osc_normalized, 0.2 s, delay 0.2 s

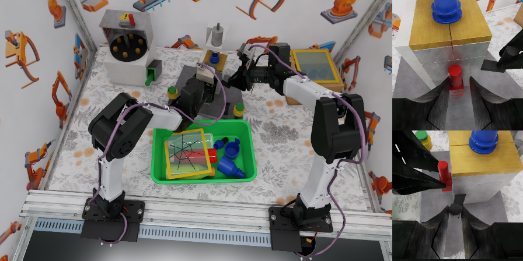R 463 -71 151, 31 88 -36, 94 -34 0, 18. L 461 3 129, 92 -37 -16, -37 -93 0, 29. Camera -131 35 850, 47 1 -88, 5 -100 1

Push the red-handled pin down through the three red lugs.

[-0.029, -0.012, 0.005, 0.004, 0.020, 0.013, 0.23, -0.143, 0.051, -0.041, 0.047, 0.079, -0.044, 0.37]
